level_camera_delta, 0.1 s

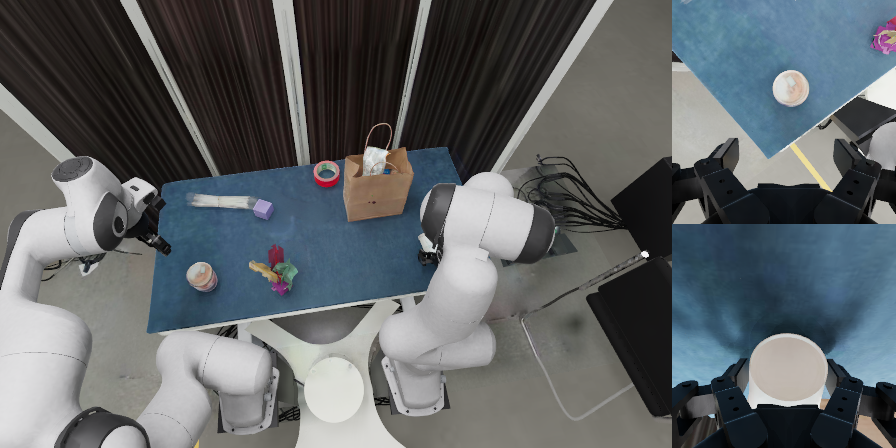R 320 1179 519, -14 74 66, -98 1 -22, 65. L -488 852 398, -1 100 0, 86 0 -51, 82. Camera 1202, -1 88 47, 100 2 0

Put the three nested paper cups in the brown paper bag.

R500502501499501501501 L500500500500500500501
